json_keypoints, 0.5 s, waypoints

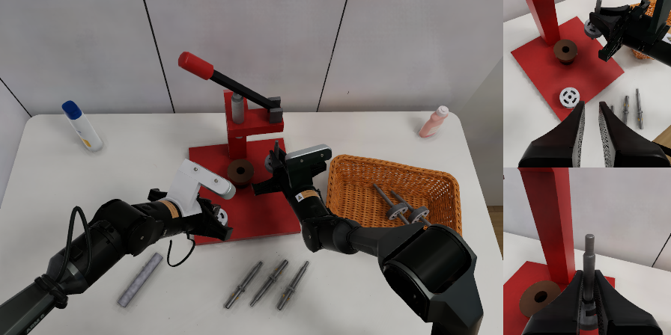R 449 -61 150, 91 33 -26, 34 -94 0, 10. L 291 73 235, 44 -43 -79, -54 -83 15, 14. Camera 6 5 927, 47 -1 -88, -2 -100 0
{"right": {"points": [340.0, -101.2, 181.4, 443.5, -47.2, 149.9, 453.9, -75.6, 149.9]}, "left": {"points": [238.0, 124.6, 329.3, 282.0, 58.9, 237.5, 300.3, 87.2, 232.3]}}

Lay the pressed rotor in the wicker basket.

{"right": {"points": [385.7, -204.4, 295.3, 477.8, -164.7, 228.6, 484.2, -183.6, 229.2]}, "left": {"points": [234.0, 74.8, 285.4, 245.8, 26.3, 174.5, 267.8, 59.0, 169.6]}}
